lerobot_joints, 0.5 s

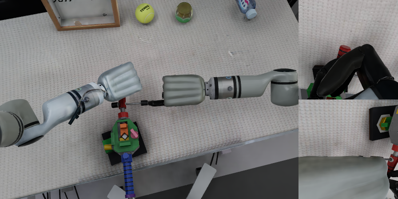R joints 51 -90 10 -57 -138 61 3, 371 -45 80, 0 26 -97, 0 97 26, 96, tips -23 72 131, -31 156 135, -29 87 77, -41 86 60, -60 81 54. L joints -84 -83 29 -76 83 60 16, 425 71 92, 1 0 -100, 16 -99 0, 0, tips 13 98 101, 39 103 131, 36 84 80, 49 85 63, 64 81 53. Camera 154 62 770, 31 -8 -95, -22 -98 0
{"right_j1.pos": 51.1, "right_j2.pos": -90.2, "right_j3.pos": 10.1, "right_j4.pos": -57.5, "right_j5.pos": -137.8, "right_j6.pos": 61.0, "right_j7.pos": 3.3, "right_grip.pos": 92, "right_thumb_x.pos": -22.6, "right_thumb_y.pos": 71.6, "right_thumb_z.pos": 130.9, "right_index_x.pos": -30.9, "right_index_y.pos": 155.5, "right_index_z.pos": 134.6, "right_middle_x.pos": -28.7, "right_middle_y.pos": 87.0, "right_middle_z.pos": 77.5, "right_ring_x.pos": -40.9, "right_ring_y.pos": 86.0, "right_ring_z.pos": 60.1, "right_little_x.pos": -59.9, "right_little_y.pos": 80.6, "right_little_z.pos": 54.3, "left_j1.pos": -83.6, "left_j2.pos": -83.0, "left_j3.pos": 28.8, "left_j4.pos": -76.1, "left_j5.pos": 82.7, "left_j6.pos": 60.0, "left_j7.pos": 15.6, "left_grip.pos": 0, "left_thumb_x.pos": 12.6, "left_thumb_y.pos": 98.1, "left_thumb_z.pos": 100.7, "left_index_x.pos": 38.8, "left_index_y.pos": 102.5, "left_index_z.pos": 131.3, "left_middle_x.pos": 35.5, "left_middle_y.pos": 84.2, "left_middle_z.pos": 80.4, "left_ring_x.pos": 48.6, "left_ring_y.pos": 85.4, "left_ring_z.pos": 63.4, "left_little_x.pos": 64.1, "left_little_y.pos": 81.1, "left_little_z.pos": 53.1}

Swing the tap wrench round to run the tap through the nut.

{"right_j1.pos": 53.4, "right_j2.pos": -92.0, "right_j3.pos": 11.1, "right_j4.pos": -58.5, "right_j5.pos": -136.3, "right_j6.pos": 57.4, "right_j7.pos": 2.5, "right_grip.pos": 95, "right_thumb_x.pos": -22.6, "right_thumb_y.pos": 71.7, "right_thumb_z.pos": 130.8, "right_index_x.pos": -31.0, "right_index_y.pos": 155.1, "right_index_z.pos": 134.7, "right_middle_x.pos": -28.7, "right_middle_y.pos": 87.0, "right_middle_z.pos": 77.5, "right_ring_x.pos": -40.9, "right_ring_y.pos": 86.0, "right_ring_z.pos": 60.1, "right_little_x.pos": -59.8, "right_little_y.pos": 80.6, "right_little_z.pos": 54.3, "left_j1.pos": -83.6, "left_j2.pos": -83.0, "left_j3.pos": 28.9, "left_j4.pos": -76.2, "left_j5.pos": 82.6, "left_j6.pos": 59.8, "left_j7.pos": 15.7, "left_grip.pos": 0, "left_thumb_x.pos": 12.6, "left_thumb_y.pos": 98.1, "left_thumb_z.pos": 100.7, "left_index_x.pos": 38.7, "left_index_y.pos": 102.4, "left_index_z.pos": 131.2, "left_middle_x.pos": 35.5, "left_middle_y.pos": 84.2, "left_middle_z.pos": 80.4, "left_ring_x.pos": 48.6, "left_ring_y.pos": 85.4, "left_ring_z.pos": 63.4, "left_little_x.pos": 64.2, "left_little_y.pos": 81.1, "left_little_z.pos": 53.2}
